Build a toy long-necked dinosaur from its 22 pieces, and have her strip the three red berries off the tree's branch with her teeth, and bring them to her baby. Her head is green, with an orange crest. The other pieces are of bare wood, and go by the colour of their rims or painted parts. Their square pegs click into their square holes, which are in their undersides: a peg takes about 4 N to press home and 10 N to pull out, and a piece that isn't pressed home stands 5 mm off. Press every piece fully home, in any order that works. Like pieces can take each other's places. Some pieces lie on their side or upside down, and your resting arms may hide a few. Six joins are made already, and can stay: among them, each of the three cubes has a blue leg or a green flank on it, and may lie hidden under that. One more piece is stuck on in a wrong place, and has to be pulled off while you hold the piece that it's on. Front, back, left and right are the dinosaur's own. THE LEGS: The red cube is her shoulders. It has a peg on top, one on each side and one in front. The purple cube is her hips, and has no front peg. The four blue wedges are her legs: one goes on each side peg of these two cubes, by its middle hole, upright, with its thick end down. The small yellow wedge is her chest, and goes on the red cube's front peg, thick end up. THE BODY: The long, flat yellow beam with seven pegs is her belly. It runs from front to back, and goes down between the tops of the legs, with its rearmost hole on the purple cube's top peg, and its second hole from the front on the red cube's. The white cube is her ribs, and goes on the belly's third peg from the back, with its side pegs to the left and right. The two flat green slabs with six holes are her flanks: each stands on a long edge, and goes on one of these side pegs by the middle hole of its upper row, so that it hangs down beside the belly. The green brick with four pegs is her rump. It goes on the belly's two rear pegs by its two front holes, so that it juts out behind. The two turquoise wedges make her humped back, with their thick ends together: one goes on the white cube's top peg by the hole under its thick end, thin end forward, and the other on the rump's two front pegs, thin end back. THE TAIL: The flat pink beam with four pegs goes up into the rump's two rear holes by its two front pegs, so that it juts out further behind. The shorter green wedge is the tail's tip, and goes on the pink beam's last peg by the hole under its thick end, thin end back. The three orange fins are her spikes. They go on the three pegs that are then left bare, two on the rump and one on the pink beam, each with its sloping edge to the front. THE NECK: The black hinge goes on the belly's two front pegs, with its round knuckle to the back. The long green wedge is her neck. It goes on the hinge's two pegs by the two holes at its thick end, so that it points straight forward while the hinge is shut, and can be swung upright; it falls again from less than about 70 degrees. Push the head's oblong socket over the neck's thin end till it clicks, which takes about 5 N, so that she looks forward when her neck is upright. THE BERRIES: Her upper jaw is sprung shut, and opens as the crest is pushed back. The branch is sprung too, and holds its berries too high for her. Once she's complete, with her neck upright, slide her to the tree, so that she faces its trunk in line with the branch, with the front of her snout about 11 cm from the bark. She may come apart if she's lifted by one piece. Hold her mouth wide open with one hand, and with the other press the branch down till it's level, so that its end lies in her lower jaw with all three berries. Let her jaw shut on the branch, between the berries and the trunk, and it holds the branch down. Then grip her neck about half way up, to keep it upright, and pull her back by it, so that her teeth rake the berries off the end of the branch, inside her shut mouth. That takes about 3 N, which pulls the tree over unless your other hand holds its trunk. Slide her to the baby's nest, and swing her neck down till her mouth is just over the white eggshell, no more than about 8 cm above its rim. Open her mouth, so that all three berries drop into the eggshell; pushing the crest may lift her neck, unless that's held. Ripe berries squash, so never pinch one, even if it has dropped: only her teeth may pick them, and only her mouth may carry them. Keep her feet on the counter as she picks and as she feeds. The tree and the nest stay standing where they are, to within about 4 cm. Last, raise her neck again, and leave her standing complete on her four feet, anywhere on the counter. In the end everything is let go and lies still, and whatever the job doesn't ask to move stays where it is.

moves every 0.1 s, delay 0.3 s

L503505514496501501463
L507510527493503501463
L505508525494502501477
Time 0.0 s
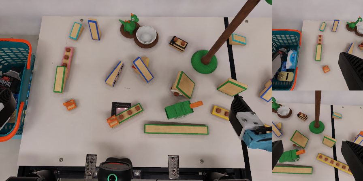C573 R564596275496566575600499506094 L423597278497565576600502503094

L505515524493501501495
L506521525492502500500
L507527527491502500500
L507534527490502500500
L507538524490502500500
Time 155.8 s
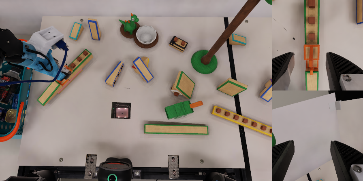C573 R603585309539504592589524461058 L437655314513597519576502436050

R517526505494504499500
R517527503494504499500
R518529502493505499500
R520535502492505499500
R515527502494504499500
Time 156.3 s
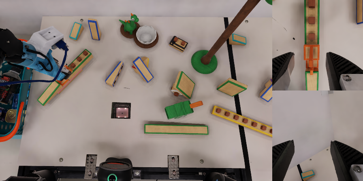C573 R609598311543515589587521455058 L437655314513597519576502436050

R515528500494504499500
R517530498493504498500
R519536497492505498500
R515527498494504498500
R513527497494503497500
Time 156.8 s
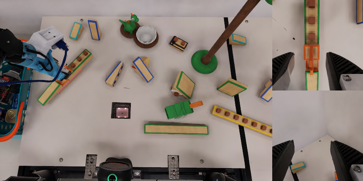C573 R614613312547526584584515448058 L437655314513597519576502436050

R514530494494503498500
R516537493493504498500
R512528495495503498500
R510528494495503499500
R511530492495502498500
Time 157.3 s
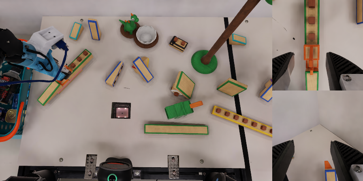C573 R618627310550535579582509444058 L437655314513597519576502436050

R511536490493502498500
R508527492495502498500
R506527491495501499500
R506530489495501499500
R505534487494501500500
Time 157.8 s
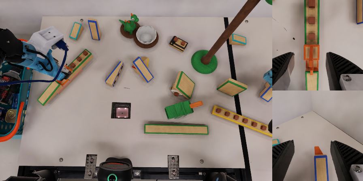C573 R621641307552543574581504441058 L437655314513597519576502436050

R503527490495501500500
R500521491498500499500
R497517492500499499500
R496515493
R496512494501498500500
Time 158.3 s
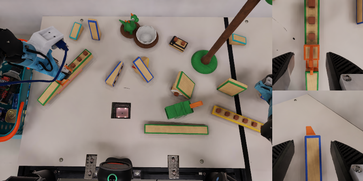C573 R621653302552550570580499441058 L437655314513597519576502436050

R497509496
R498507497
R498506498
R499505497
R498505498501499499500
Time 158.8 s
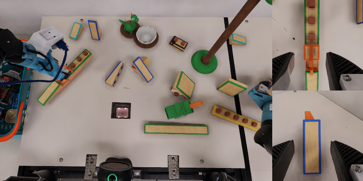C573 R619660299550550570582499442058 L437655314513597519576502436050

R498505498
R499503499
hold
hold
hold
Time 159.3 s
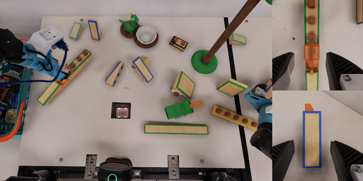C573 R618662298550551570582499443058 L437655314513597519576502436050

hold
hold
hold
hold
hold
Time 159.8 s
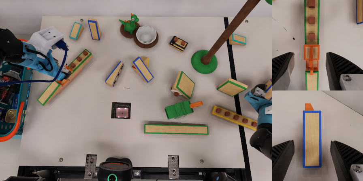C573 R618662298550550571582499443058 L437655314513597519576502436050

R504504507
R508507512
R510507515501500500500
R510503516
R508500513
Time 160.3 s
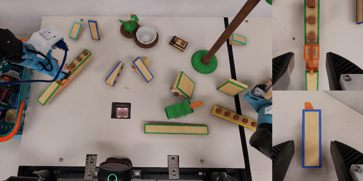C573 R619664299550551570582499443058 L437655314513597519576502436050

R507499511
R507499510
R507500510
R507500509
R507500509
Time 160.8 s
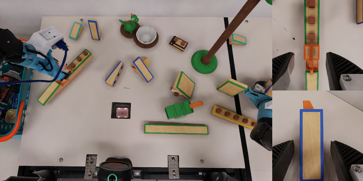C573 R621667303550550571582499443058 L437655314513597519576502436050

R506499509
R504497507
R503496505
R502496504501500500460
R502496504501500500460
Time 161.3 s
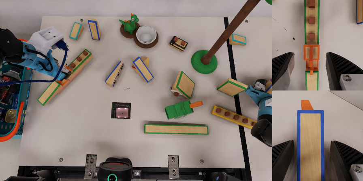C573 R623668305550550571582499443058 L437655314513597519576502436050

R502497504501500500460
R502497503501500500470
R502497503501500499470
R502497503501500499470
R502497503
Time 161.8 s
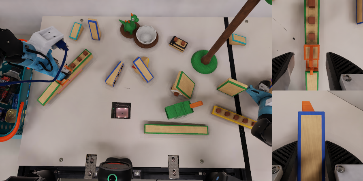C573 R623668305550550571582500443031 L437655314513597519576502436050

R502497503
R502497503
R501497503
R501497503
R501497503
R501497503
R502497503
R502497502
R501497502
R501497502
R501497502
R501497502
R501486502 L495485508505500504500
R501474503 L490470515510500507500
R496463499500498498490 L488468522514500509500
R491457496500495495490 L489471525516500510500
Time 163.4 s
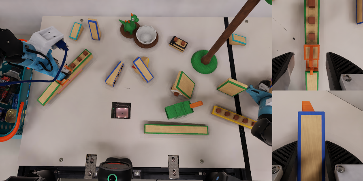C573 R623667305549550571582500443031 L435653315511597520576505436050

R489462493499494494490 L491478524515499508500
R485463492498493493490 L493481526516499507500
R483464490497493492490 L495481528517500506500
R481463489496492492490 L496481528518501506500
R485475492497494494490 L498486521514501505500
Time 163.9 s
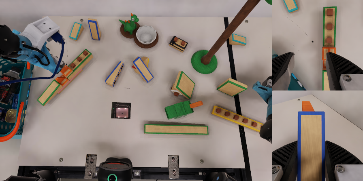C573 R621652305549546574584497446031 L431647323500594534575523438050

R483475492497493494490 L501488519514501504500
R481469493497492492490 L504488520515502504500
R478462492497491491490 L505487523517503504500
R484470494498493493490 L504487518514502503500
R483470494497493492490 L507486518514503502500
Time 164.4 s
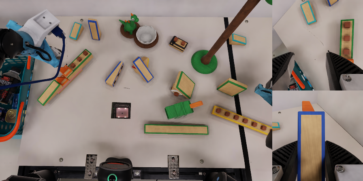C573 R614638300546544577588487455031 L430643332493585551571540443050

R479468493497492491490 L510485518515505502500
R475463492497490491490 L513483520517506502500
R482471494498493493490 L511485515513505501500
R480473494498492492490 L513484514514505500500
R476471494497490492490 L517483514515506500500
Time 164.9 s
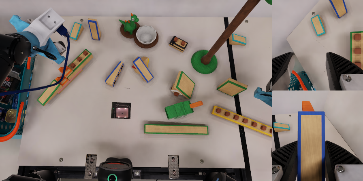C573 R606625298542542581591476466031 L432641340492576565566552447050

R470467493497488491490 L521481515517508500500
R479475495498491493490 L516483511513506500500
R476478495498490493490 L520482509513508499500
R470477495497488492490 L526480508514510498500
R469477495497488492490 L528480508515510498500
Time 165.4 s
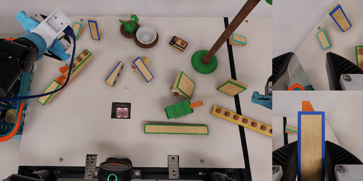C573 R597616296535541584591466478031 L436639345496566575562560450050

R467477495496486491490 L534479506516513498500
R465479495495485491490 L538478503517514496500
R472484495496488493490 L532480501514512497500
R471487495496487492490 L536479497514513496500
R468490496496485491490 L540478494514515494500
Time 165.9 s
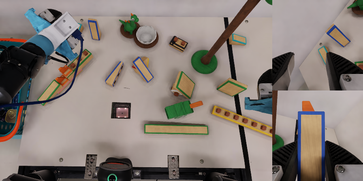C573 R584608296523543588590457497031 L446635348508554584556568452050

R473491497497488492490 L534480494512513494500
R474493498497487493490 L537481489510515494500
R473495498496486493490 L541482485510517494500
R476496499497488494490 L538483485509515493500
R473499499496486494490 L539486480508516493500
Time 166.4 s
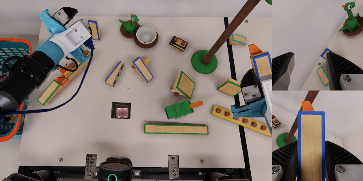C573 R571605295510546588584448518031 L459631347524541588550572453050

R473502500496486494490 L540489476507516492500
R475503501495486493490 L537490476506515492500
R473506502495486494490 L537494472505516491500
R473507502495486493490 L535497469504516490500
R474506502495486494490 L534499468502516490500
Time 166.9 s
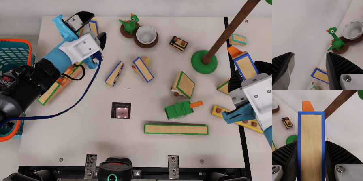C573 R561605295496549587574443535031 L474629340544532584546572449050

R475507502495486494490 L533500465501516490500
R474508502495485494490 L532500462500516489500
R476509502496485494490 L530501462499515489500
R475510501496485493490 L528501460498515488500
R475510502496484493490 L526500458498515488500
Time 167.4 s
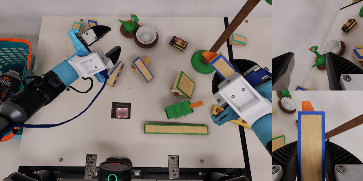C573 R551608296485555582560439552031 L486632329563525574543568441050

R477509502496485494490 L524500460498515489500
R477510502495485494490 L522499458497515489500
R477512502495485494490 L521498456496515488500
R480510501496486494490 L519498458495514488500
R478512502496483493490 L523497462495513488500
